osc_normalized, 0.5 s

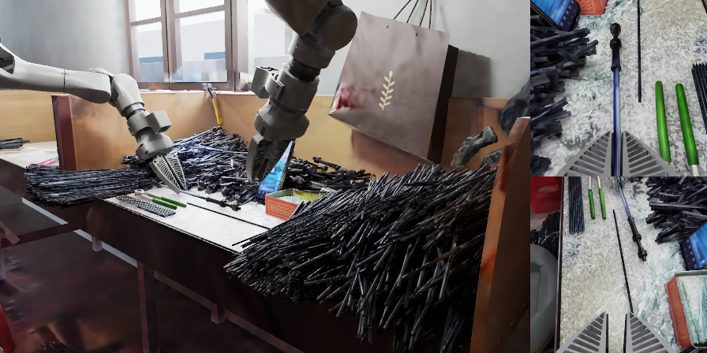R 564 -262 128, 7 53 -85, 99 -13 0, 17. L 613 86 29, 12 -61 -78, -99 -8 -10, 8. Camera -34 -857 314, 71 67 -22, 69 -72 0

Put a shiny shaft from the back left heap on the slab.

[0.000, 0.000, 0.000, 0.000, 0.000, 0.000, 0.70, -0.018, -0.006, -0.034, 0.004, -0.001, 0.002, 1.00]
